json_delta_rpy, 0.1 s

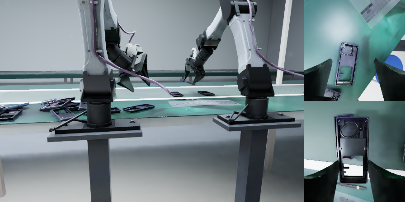R 512 -199 86, 62 26 -74, -1 -94 -35, 54. L 266 94 95, 33 -70 -63, -67 -64 36, 86. Camera -536 176 192, 97 -16 -20, -16 -99 0

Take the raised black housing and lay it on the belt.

{"right": {"position": {"x": 5.1, "y": -4.1, "z": -12.7}, "rotation": {"roll": -3.1, "pitch": 0.6, "yaw": 0.1}, "grip": 0.16}, "left": {"position": {"x": -3.6, "y": 0.9, "z": -2.6}, "rotation": {"roll": 3.8, "pitch": -2.1, "yaw": -2.1}}}
